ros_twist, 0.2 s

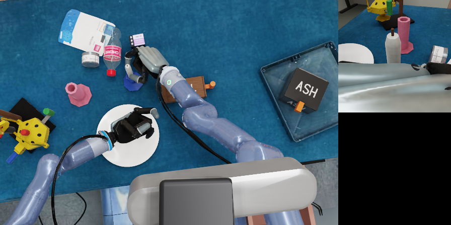R 540 108 115, -32 83 -45, 94 34 -3, 16, tips -32 86 128, -30 126 130, -28 83 92, -42 84 79, -72 97 92. L 371 49 183, 5 -74 67, 59 -51 -62, 33, tips 17 80 124, 15 135 127, 15 85 84, 29 85 71, 58 99 87. Camera 239 3 1121, 16 -1 -99, -6 -100 0

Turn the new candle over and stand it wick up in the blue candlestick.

right_twist: {linear: {x: -0.003, y: 0.003, z: -0.029}, angular: {x: 0.00, y: 0.00, z: 0.00}}
right_gripper: {position: 0.000}
right_thumb: {thumb_x: 0.000, thumb_y: 0.000, thumb_z: 0.000}
right_index: {index_x: 0.000, index_y: 0.000, index_z: 0.000}
right_middle: {middle_x: 0.000, middle_y: 0.000, middle_z: 0.000}
right_ring: {ring_x: 0.000, ring_y: 0.000, ring_z: 0.000}
right_little: {little_x: 0.000, little_y: 0.000, little_z: 0.000}
left_twist: {linear: {x: 0.000, y: 0.000, z: 0.000}, angular: {x: 0.00, y: 0.00, z: 0.00}}
left_gripper: {position: 0.039}
left_thumb: {thumb_x: 0.000, thumb_y: 0.000, thumb_z: 0.000}
left_index: {index_x: 0.000, index_y: 0.000, index_z: 0.000}
left_middle: {middle_x: 0.000, middle_y: 0.000, middle_z: 0.000}
left_ring: {ring_x: 0.000, ring_y: 0.000, ring_z: 0.000}
left_little: {little_x: 0.000, little_y: 0.000, little_z: 0.000}
